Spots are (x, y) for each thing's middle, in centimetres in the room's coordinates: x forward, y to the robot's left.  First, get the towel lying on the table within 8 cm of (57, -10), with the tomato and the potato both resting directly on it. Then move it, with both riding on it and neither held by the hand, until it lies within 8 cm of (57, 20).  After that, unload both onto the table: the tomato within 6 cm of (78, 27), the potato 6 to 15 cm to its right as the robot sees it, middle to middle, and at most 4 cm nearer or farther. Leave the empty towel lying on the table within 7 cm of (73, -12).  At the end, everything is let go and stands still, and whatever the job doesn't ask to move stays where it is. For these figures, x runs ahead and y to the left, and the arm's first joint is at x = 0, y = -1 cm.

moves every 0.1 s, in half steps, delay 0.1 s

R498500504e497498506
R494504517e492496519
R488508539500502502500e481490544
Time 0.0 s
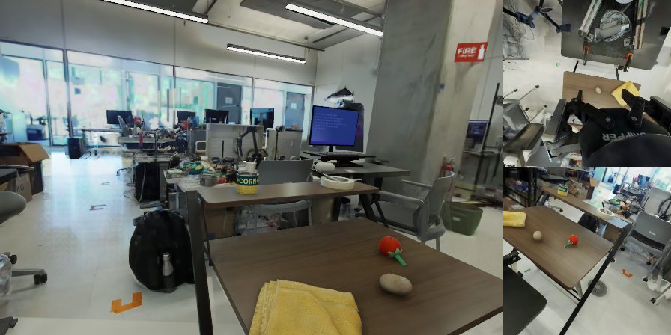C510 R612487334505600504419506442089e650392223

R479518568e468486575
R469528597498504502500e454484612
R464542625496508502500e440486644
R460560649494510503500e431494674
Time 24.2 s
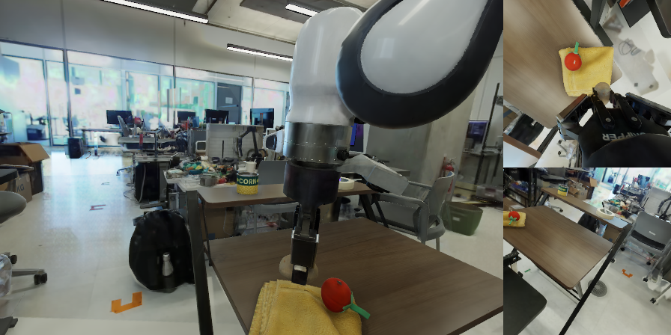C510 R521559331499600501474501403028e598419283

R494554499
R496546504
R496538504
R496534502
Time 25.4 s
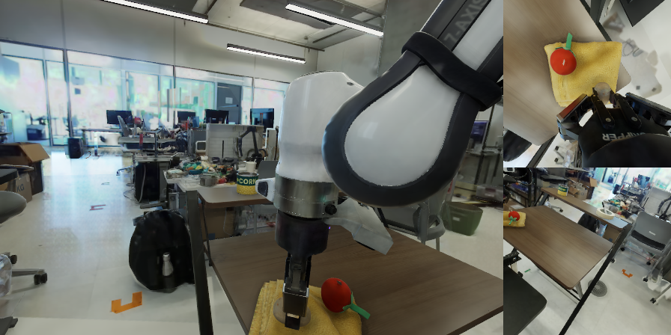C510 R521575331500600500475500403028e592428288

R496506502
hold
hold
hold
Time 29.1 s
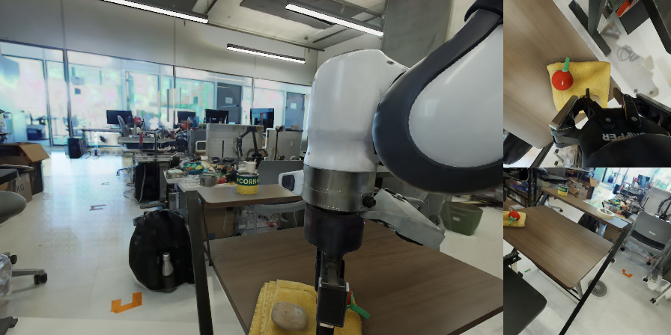C510 R530570325502600500474500403059e597420284

R511504489502504504500
R509502491
R507500493
R507500493
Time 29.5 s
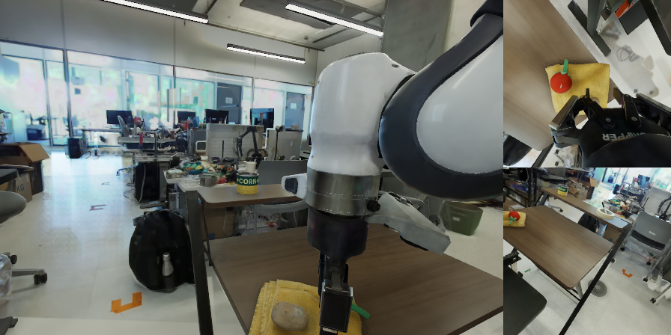C510 R531570324502600499474500404059e597420284

R507500493
R507498493
R507496495
R504494498
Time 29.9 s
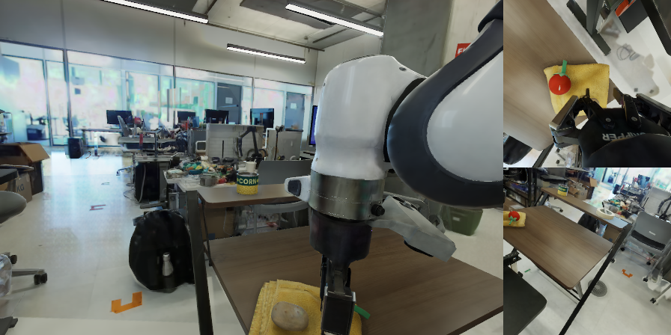C510 R532571323501600500473500404059e597420284

R502492500
R502492500
R502494500
hold
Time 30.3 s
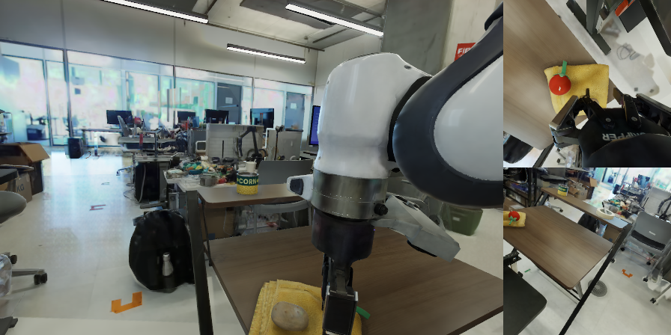C510 R532571323500600500472500404059e597419284

hold
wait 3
R502516500500498500500
R506530499500496500500
R504540498
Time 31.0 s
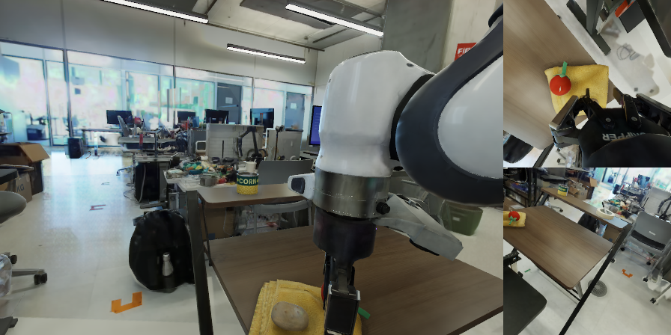C510 R532570323500600500472500404059e597419283

R500548500
R496542504
R492532503
R489522505
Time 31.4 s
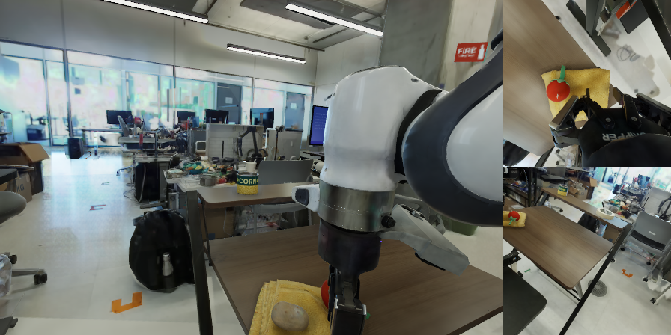C510 R534575322501600500473500404059e596421285

R487514507
R487514509500496500460
R487514509500496500460
R487514509500496500460
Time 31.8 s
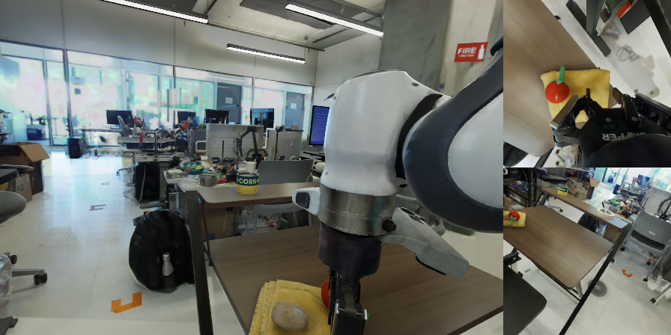C510 R534575322500600500473500404047e596421285

R489512507500496500460
R494510503500498500463
R496506502500498500473
R502498500500498500482
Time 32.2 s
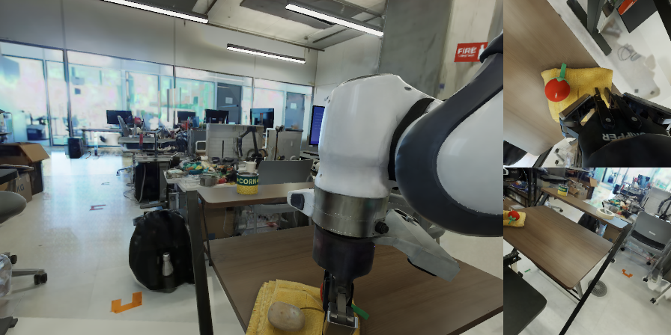C510 R533576323500600500474500403017e595422285

R502490498500498500484
R508490501500500500484
R513490505500500500484
R523490511
R533490516
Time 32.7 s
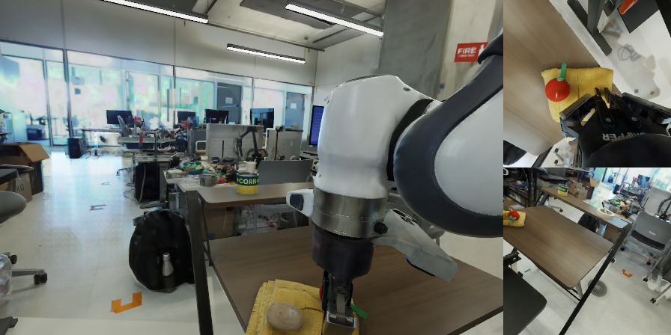C510 R532576323500600500475500403016e595423286

R546490521
R556490524
R567490527
R576488526
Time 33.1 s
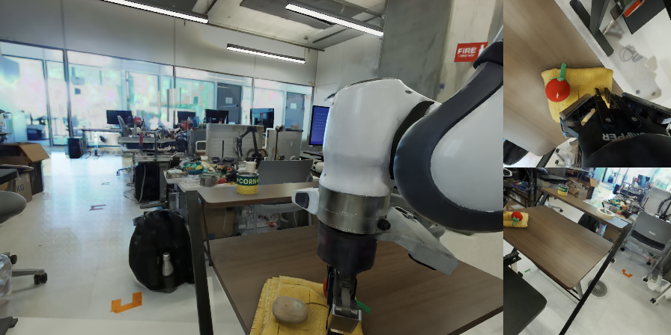C510 R537577328500600501475501403016e597423287

R584488527
R590486526
R594484526
R596482524
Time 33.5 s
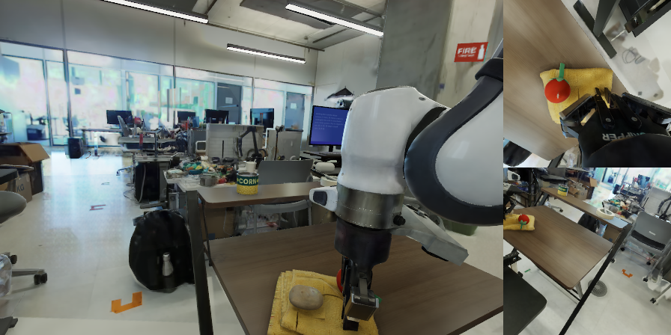C510 R546577334500600501475501403016e601422290

R596482524
R594480524
R592480524
R592480524
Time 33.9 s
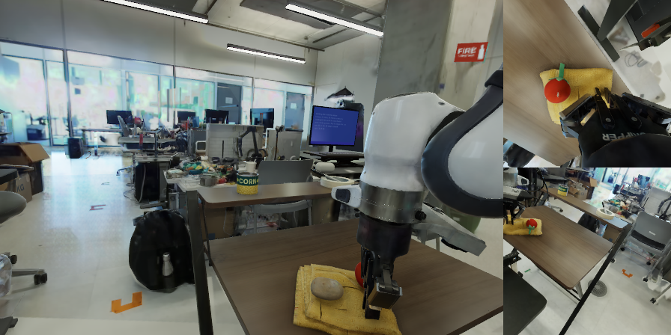C510 R556578340500600500474501403016e606421293

R590480524
R590480524
R588480524
R588480522
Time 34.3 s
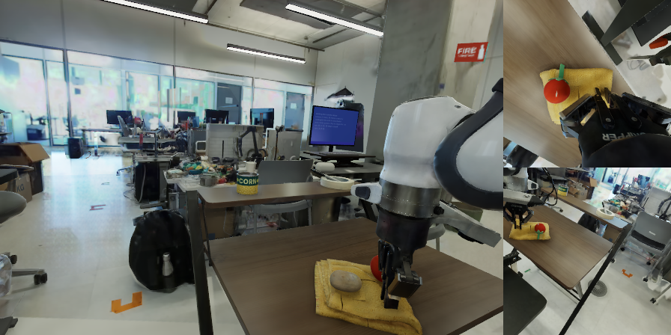C510 R568577347501600500474500403016e612421296

R588480522
R586480521
R586480523
R584480523
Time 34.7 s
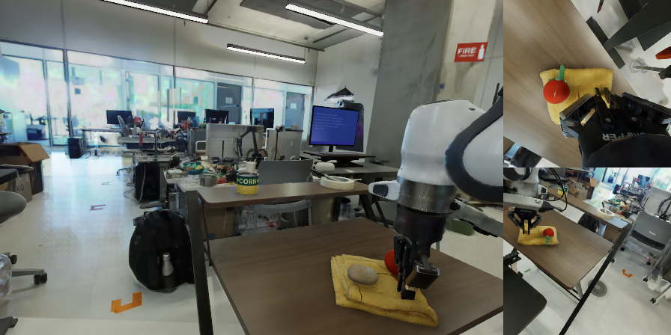C510 R581577354501600500474500403016e619420299

R582480523
R580480523
R574480520
R564480519
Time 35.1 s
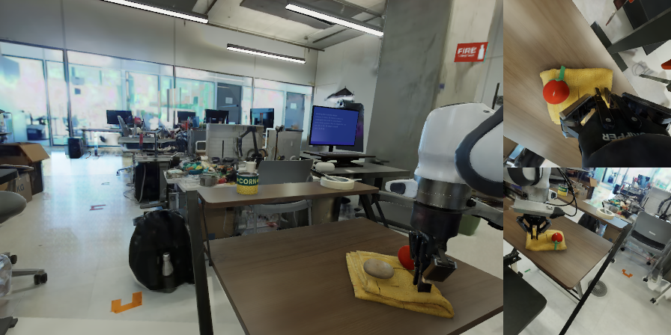C510 R591577359501600500474500403016e624420300

R545480511
R535480508
R529482507
R527482507
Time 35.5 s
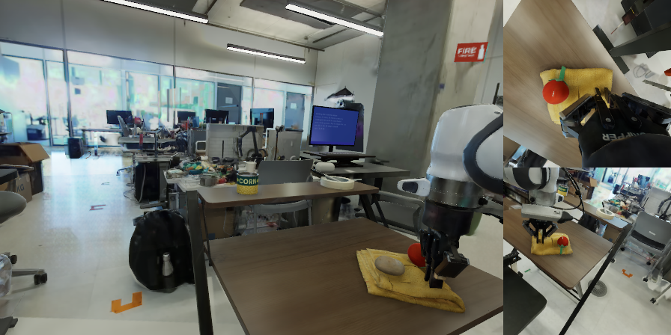C510 R598577362501600500474501403016e628420301

R520482504
R518482502
R516482502
R518482502
